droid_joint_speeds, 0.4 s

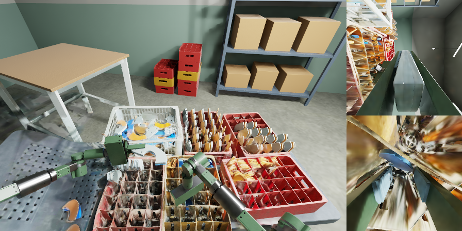R joints 131 -98 -130 -58 16 96 7, 514 -69 74, 4 -6 -100, 51 -86 7, 38. L joints -119 -62 147 -64 28 -53 -150, 648 145 315, 18 -98 -2, 0 -2 100, 12. Torso joints 570. Base. Camera 135 -1 908, 79 0 -62, 0 -100 -1

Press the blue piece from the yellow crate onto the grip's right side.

[-0.01, 0.00, 0.00, 0.02, 0.00, -0.03, 0.00, 0.55, 0.00, 0.00, 0.00, 0.00, 0.00, 0.00, 0.00, 1.00, 0.000, 0.000, 0.000, 0.000]
